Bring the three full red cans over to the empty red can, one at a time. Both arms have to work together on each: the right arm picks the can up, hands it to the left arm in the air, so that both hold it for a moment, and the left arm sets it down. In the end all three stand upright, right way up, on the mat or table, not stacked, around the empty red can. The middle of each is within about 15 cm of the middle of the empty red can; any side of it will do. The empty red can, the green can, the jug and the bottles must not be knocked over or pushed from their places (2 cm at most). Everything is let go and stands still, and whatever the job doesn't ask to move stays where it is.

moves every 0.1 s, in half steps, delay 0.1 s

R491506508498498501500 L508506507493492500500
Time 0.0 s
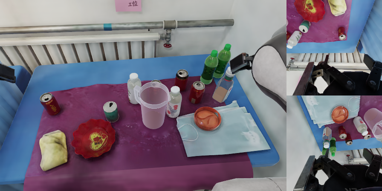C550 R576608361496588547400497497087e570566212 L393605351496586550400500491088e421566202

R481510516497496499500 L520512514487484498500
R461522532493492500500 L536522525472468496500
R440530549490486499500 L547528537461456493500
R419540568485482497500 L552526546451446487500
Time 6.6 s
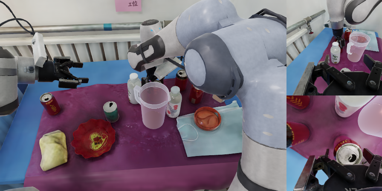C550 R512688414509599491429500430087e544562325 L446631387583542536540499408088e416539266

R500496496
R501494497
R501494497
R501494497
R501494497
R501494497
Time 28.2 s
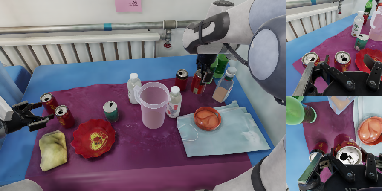C550 R562663409498600499508499400067e564545304 L402665370560542568575499434088e405540274

R401352500
R375376501501504495490
R353406502501506495490 L510492506500504500500
R343426504501506495490 L520484511
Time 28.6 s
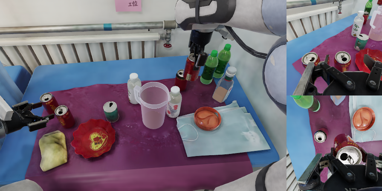C550 R547640407497600500510500400067e563541293 L402665370560542568575499434088e405540274

R336448505501506495490 L543466526498512501500
R335460506500506496490 L562450538499518503500
R332474510500508496490 L582428554498524501500
R328488515499508494490 L594414561497530502500
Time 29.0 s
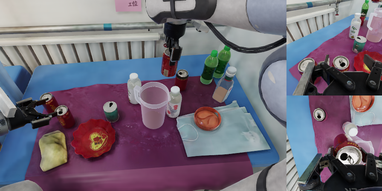C550 R521631403497600500510500401067e559541292 L407662373564541565571500430088e406540273

R325500521499508494490 L599406563497534502500
R321508526500508493490 L600406564497536502500
R317512528500506493490 L600408564497534502500
R317512528501506495490 L600412564497534502500
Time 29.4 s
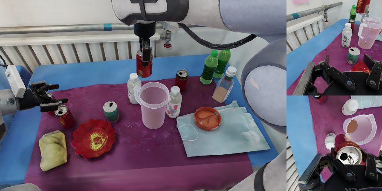C550 R495629400497600500510500401067e554543297 L421650382574541553558500419088e410539271

R330510530500508496490 L601414566497532502500
R344510531500508496490 L601414566495530503500
R377508532501508495490 L606430570495522503500
R405510535501508495490 L612446573494514501500
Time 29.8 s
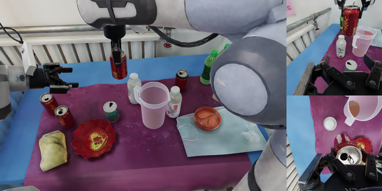C550 R471629398497600499511499401067e546548305 L436637390582541541544501410088e412539272

R431510533501508495490 L613484571494506501500
R449508532501510495490 L609518571
R465508532503510494490 L591534565
R475508528504508495490 L578538559
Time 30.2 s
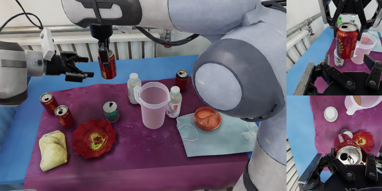C550 R462629399497600498511499401067e541552310 L451633396583543535538501408088e413539275

R483510526504508495490 L558530552
R486510524504508495490 L546520547
R488512523504508495490 L536512542
R488512523504508495490 L533506536
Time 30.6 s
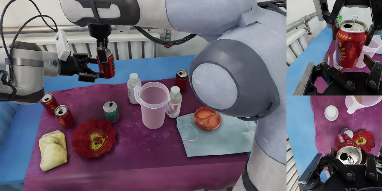C550 R461629400498600499510499401067e540553311 L459638400584543534538498408088e414541282

R486510520502506496490 L525502532
R487506517 L521500527
R491500512 L515498526
R497496506 L514498524
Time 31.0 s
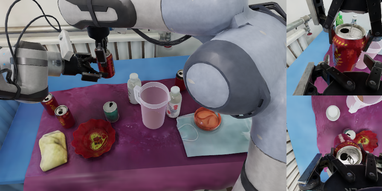C550 R459631402500600500508500400067e539555313 L461639402584543534538498408088e414541284

R501494502 L514500520
R505494497 L510502513
R504496495 L504502507
R504498495
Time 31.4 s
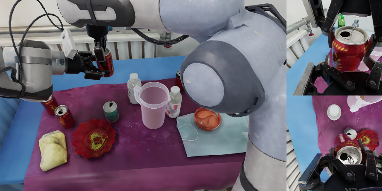C550 R459630403499600500507500400067e538556314 L463639404583543536540499408088e414541285

R504500495
R504498495
R507498496
R507498496
R507498496
R505498497
R504498495
R504498495
R504500495
R504500495
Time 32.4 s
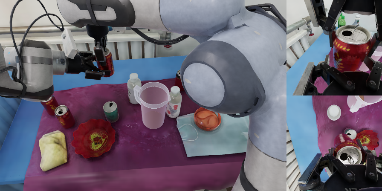C550 R459630403500600500507500400067e538555314 L463639405583543536540499408088e414542285

hold
hold
hold
R497502502
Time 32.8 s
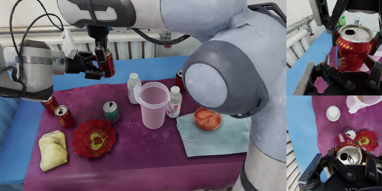C550 R460630402500600500507500400067e539555313 L463639405583543536540499409088e414542285

R496502505
R496502505
R496500505
R495500503 L501498497500502500460
R497502502 L501498497500502500460
R497502502 L501498497500502500460
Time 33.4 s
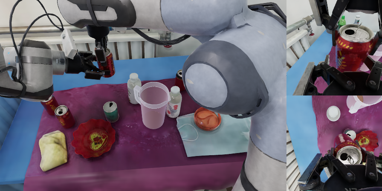C550 R460630403500600500507500400067e539555313 L463639405583543536540499409080e414542285

R496502498 L499498498500500500460
R496502493 L497500499500500500460
R496502493 L497500499500500500460
R496502493 L497500499500500500460
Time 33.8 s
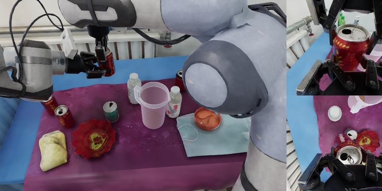C550 R460630403500600501507501400067e539555313 L463639405583543536540499408066e414542285

R496502493 L498500501
R496502493
R497502495
R497502495
R497502495
R499502494
R499502494
R497502495
R497502495
R497502495
R497500495
R498500497
R498500497497500499521
R498500497497500499521
R498500497497500499521
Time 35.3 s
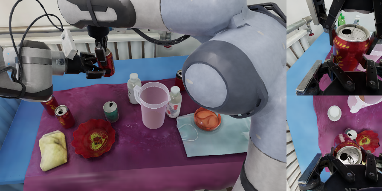C550 R460630403500600501507501400068e539555313 L463639404583543536540499408066e414542285

R496500498498500501517
R496498509502502503505
R500498516 L505498501
R502500515 L505498501
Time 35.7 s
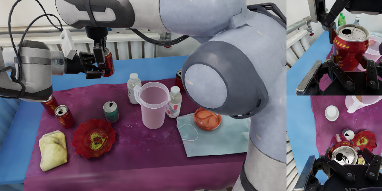C550 R459630401501600499508499400087e538555313 L462639404583543536541499409066e414542285

R502500515 L504498500
R501502513 L504500500
R501504509 L504500500
R500504504 L504500500
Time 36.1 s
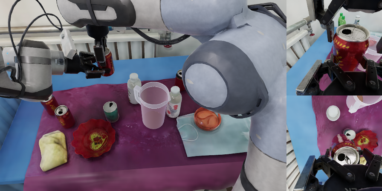C550 R459629402500600500507500400087e539555313 L462639405583543536541499409066e414542285

R498504501 L504500500
R509496504 L504500500
R518488508 L503500498
R542476517 L484502493
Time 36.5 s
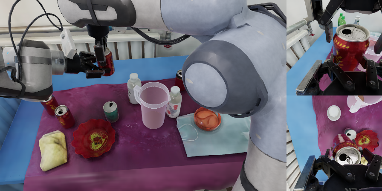C550 R460630403499600500507500400087e539555314 L463639405583543536540499408066e414542285

R562464524 L462504487
R591470528 L417512481500496500490
R613480527499494498500 L376520475500492500490
R626504522498490497500 L343530473500478500490
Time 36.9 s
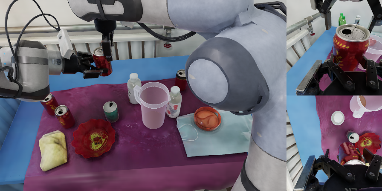C550 R467628409498600501506501400087e541554314 L458639405583542537541499409066e413542285

R631526514498486497500 L329536472501466502490
R628544509499482498500 L328538471501456502490
R624550506501482497500 L331532471501450502490
R623552505501480497500 L333530475503442501490
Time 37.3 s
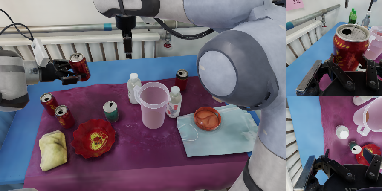C550 R485632416499600500511500401087e546553315 L432645404576543549555498417066e409541284

R620550504502480499500 L332530478501436502490
R619548505500478500500 L331530476502434503490
R620546507500478500500 L330532474502432503490
R620546507502476499500 L328532475502434503490
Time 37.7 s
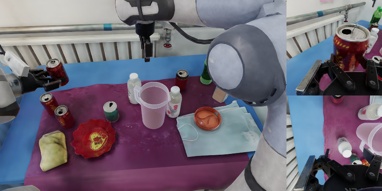C550 R502642421499600500520500402087e551552315 L407651403557543570578498438066e407541282

R616546509502476499500 L327534473501434502490
R613548508502478499500 L325538474499436503490
R611550507500478500500 L326546476499438503490
R608552511500480500500 L337574479498444504490
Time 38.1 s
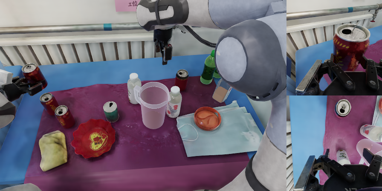C550 R520650426500600500529500404087e555552317 L381654402531541586594498467066e404541281

R606556515500480500500 L347600483497448502490
R593558517500482500500 L376636489495460503490
R583558519500484500500 L399662497495472503490
R564550514498488501500 L434666502497484502490
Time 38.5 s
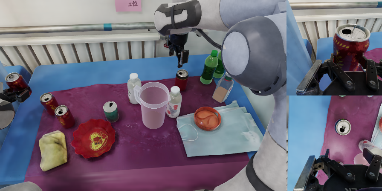C550 R536658429500600500536500407087e559553319 L361666399509542590600498491066e399545289

R550542510498490501500 L457660502498492501490
R534532506500492500500 L470634501499494503490
R524524505500494500500 L479606500
R515518503 L483574498
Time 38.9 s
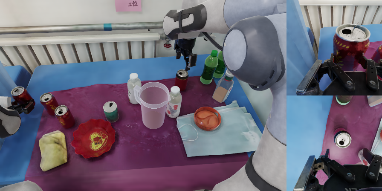C550 R545665432500600500539500408087e561555322 L356688399506542590600497494066e390554304

R512516500 L485552497
R506510499 L485536495
R503506498 L487528494
L488520491
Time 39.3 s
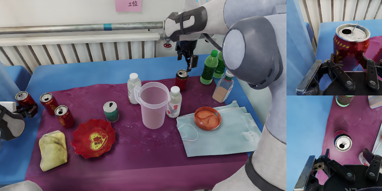C550 R547667432500600500539500408087e562556323 L356695400506543590600498494066e386560310

L489514490
L489510490
L489508490
L491508489
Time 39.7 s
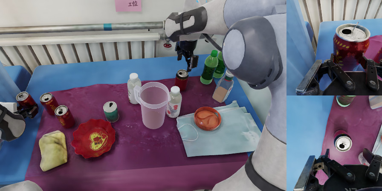C550 R547668432500600500540500409087e562556323 L355697401506542590600498494066e386561311

L491508489
L493508488
L497506490
L500504493
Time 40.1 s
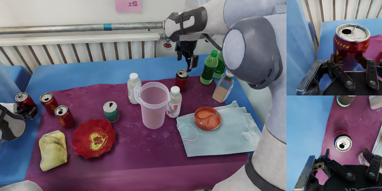C550 R547668432500600500541500409087e562556323 L354697400504542591600499496066e385561311

L503502494
L506502494
L506502494
L506502494
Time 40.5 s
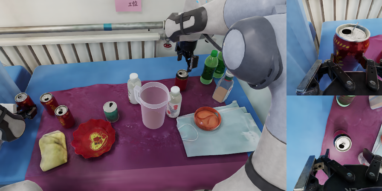C550 R547668432500600500541500409087e562556323 L354697400503542591600499497066e385561311

R502508499 L504502495497502499522
R502520499 L504502495497502499522
R502542499 L504502495497502499522
R503560501 L504502495497502499516
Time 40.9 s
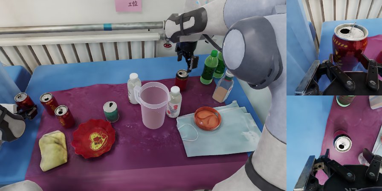C550 R547669432500600500541500409087e562556323 L354698399503542591600499497078e385561311

R502574503 L501488486
R502580503 L497476471
R501572506 L497446446
R500560507 L496416426
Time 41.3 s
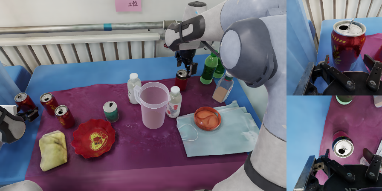C550 R547678431499600500540500409087e562558326 L354698397503543590600499497088e386560310

R500546507 L498372437
R500534507 L502338455
R501526506 L505334474
R501520506 L509344483
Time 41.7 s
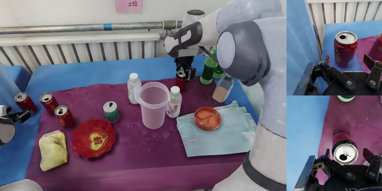C550 R547685431499600500540500408087e562561329 L353684390503543590600500496088e390551299

R501514506 L511384487
R501510506 L512420488
R501508506 L511458496
R501506506 L509480499
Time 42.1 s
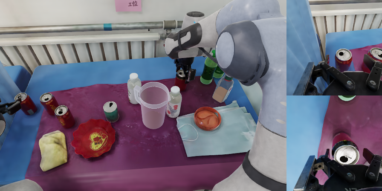C550 R547687431499600500540500408087e562562330 L353667387503542591600501497088e398543285

R501506506 L506492503
R501504506 L505494504
R501502506 L504492507
R501500506 L504492507
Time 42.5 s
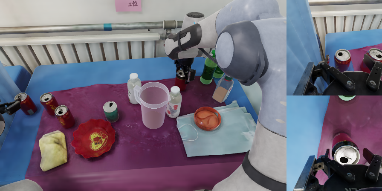C550 R547688431499600500540500409087e562562330 L353666387503542591600500497088e399542283

R500500504 L501490506
L497490506
L494490506
L495494503
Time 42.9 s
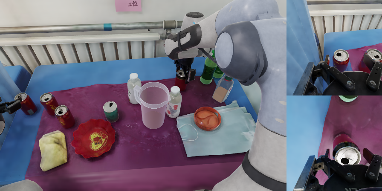C550 R547688432500600500541500409087e562563331 L354666387505543590600499496088e399542283

L496500500
hold
hold
hold
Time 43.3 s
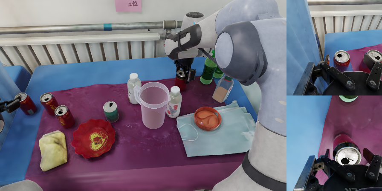C550 R547688432500600500541500409087e562563331 L354665388504543590600499496088e399542282

hold
hold
R499498498500502500460
R499498498500502500460
R499498498500502500460
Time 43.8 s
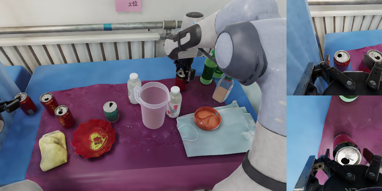C550 R547688432500600500541500409080e562563331 L354665388504543590600499496088e399542282

R499498498500500500460
R499498498500500500460
R499498498500500500460
R499498498500500500460
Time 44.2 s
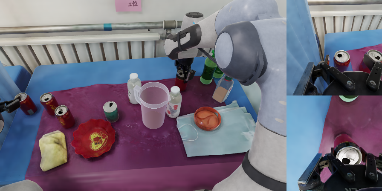C550 R547688432500600500541500409067e562563331 L354665388504543590600499496088e399542282

R501498497
R501498497
R501498497
R501498497
R501476497
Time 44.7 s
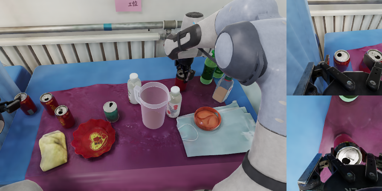C550 R547688432500600500541500409067e562563331 L354666387504543590600499496088e399542283

R501454497
R499406498
R499358498
R480324489 L514492504501504502500
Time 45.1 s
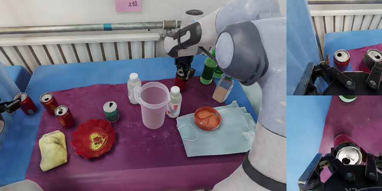C550 R547683433500600500541500409067e562561329 L354666387504543590600499496088e399542283

R461306481 L529488506501506502500
R425320467 L562476510501516502500
R397342458 L589464513500524500500
R370374451 L618450512502534499500
